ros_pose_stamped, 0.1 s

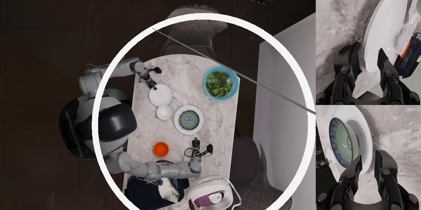R 522 -337 75, 36 66 -66, -2 -71 -71, 21. L 355 134 27, 28 -75 -60, 21 -56 80, 27. Camera 281 14 1975, 3 -1 -100, 95 -32 3
right_pose: {position: {x: 0.5216, y: -0.3374, z: 0.0754}, orientation: {x: -0.909, y: 0.077, z: -0.164, w: 0.376}}
right_gripper: {position: 0.0212}
left_pose: {position: {x: 0.3552, y: 0.1342, z: 0.0266}, orientation: {x: 0.880, y: 0.161, z: 0.080, w: 0.439}}
left_gripper: {position: 0.0275}

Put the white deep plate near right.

right_pose: {position: {x: 0.5218, y: -0.3371, z: 0.0758}, orientation: {x: -0.909, y: 0.077, z: -0.164, w: 0.375}}
left_pose: {position: {x: 0.3551, y: 0.1343, z: 0.0264}, orientation: {x: 0.880, y: 0.162, z: 0.080, w: 0.439}}
left_gripper: {position: 0.0231}
